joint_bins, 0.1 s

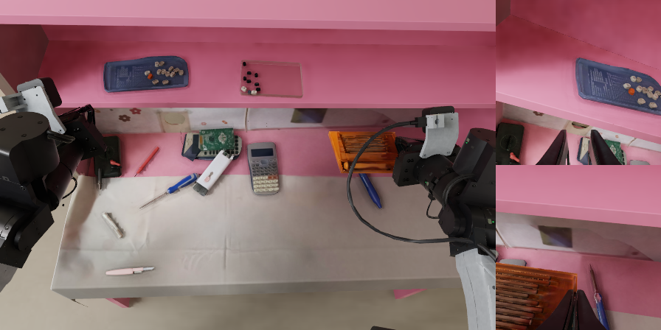R joints -11 64 68 -34 -16 -10, 352 -333 310, 87 12 -48, 13 -99 0, 3. L joints -18 68 73 -24 -16 -27, 378 232 365, 95 -3 -31, 9 -93 35, 16. Camera 2 -6 858, 49 -6 -87, -4 -100 5

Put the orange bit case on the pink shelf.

128 135 147 117 130 129 0 128 128 128 128 128 128 44
